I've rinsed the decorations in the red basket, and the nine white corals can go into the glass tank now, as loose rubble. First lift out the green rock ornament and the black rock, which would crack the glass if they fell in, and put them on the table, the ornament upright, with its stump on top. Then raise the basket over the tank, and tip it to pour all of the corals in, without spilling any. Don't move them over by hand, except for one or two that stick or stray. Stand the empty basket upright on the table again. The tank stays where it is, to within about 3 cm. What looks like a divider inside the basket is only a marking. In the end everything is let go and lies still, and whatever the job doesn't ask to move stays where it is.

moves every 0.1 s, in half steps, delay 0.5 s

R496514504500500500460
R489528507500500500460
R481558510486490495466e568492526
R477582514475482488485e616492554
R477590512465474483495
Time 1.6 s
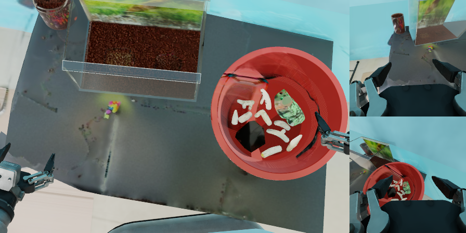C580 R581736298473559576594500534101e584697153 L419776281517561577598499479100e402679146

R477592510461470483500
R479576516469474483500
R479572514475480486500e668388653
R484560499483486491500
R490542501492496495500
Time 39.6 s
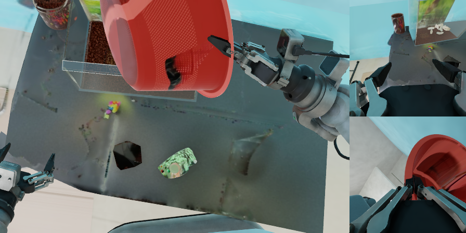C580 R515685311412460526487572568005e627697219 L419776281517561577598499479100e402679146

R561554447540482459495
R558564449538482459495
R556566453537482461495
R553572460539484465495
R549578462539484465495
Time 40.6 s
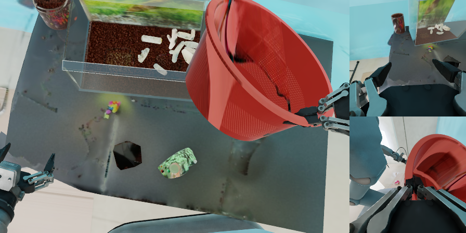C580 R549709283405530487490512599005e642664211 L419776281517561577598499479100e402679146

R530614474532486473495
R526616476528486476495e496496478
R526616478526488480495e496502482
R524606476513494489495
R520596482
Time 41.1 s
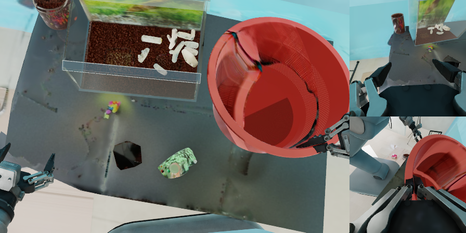C580 R561736274423563489473483595005e641665202 L419776281517561577598499479100e402679146

R521574494
R518554496
R512530503
R508518505
R501508506
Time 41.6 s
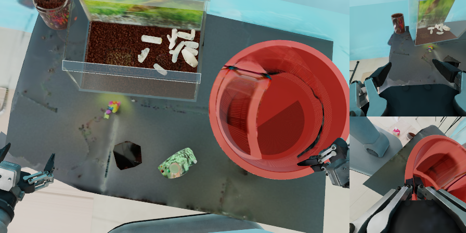C580 R569765269436577497460470587005e639667196 L419776281517561577598499479100e402679146

R502504504
hold
hold
hold
hold
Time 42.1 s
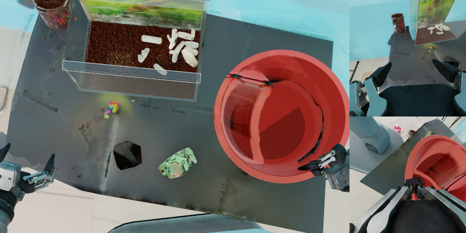C580 R572775268436577497461470587005e638670198 L419776281517561577598499479100e402679146

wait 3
R500498500500500500540
R500498500500500500540
R506490501500500500540
R510482497500500500527
R522462496498498500515
R533444495498498500507e505464486
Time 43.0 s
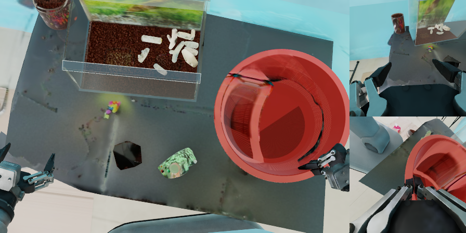C580 R572776268436577498461470587008e638670198 L419776281517561577598499479100e402679146

R540436499
R540436497
R530452499
R520470498
R508486495
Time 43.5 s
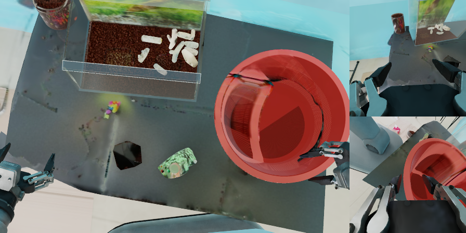C580 R575770269435576498461470587058e639668197 L419776281517561577598499479100e402679146

R502496494
R499500492
R497500494
R499500494
R498500496
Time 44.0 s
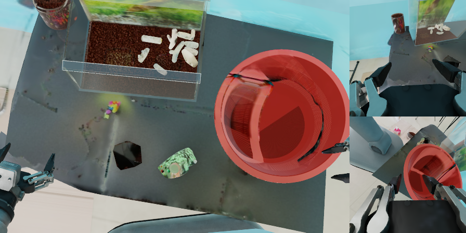C580 R583757270436577498461470587059e639663192 L419776281517561577598499479100e402679146

R500500496
R500500496
hold
R498500496
hold
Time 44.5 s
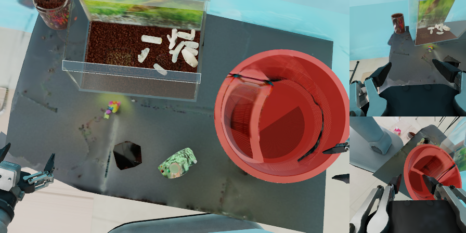C580 R583757269436577498461470587059e638662192 L419776281517561577598499479100e402679146

hold
hold
hold
hold
hold
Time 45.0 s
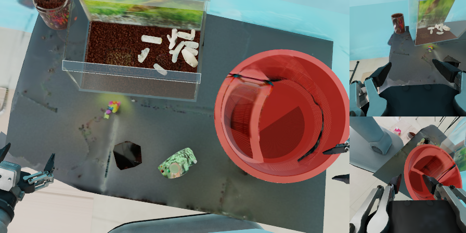C580 R583757269436577498461470587059e638662192 L419776281517561577598499479100e402679146

hold
hold
hold
hold
hold
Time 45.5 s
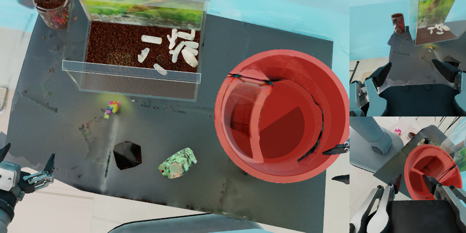C580 R583757269436577497460470587059e638662192 L419776281517561577598499479100e402679146

done
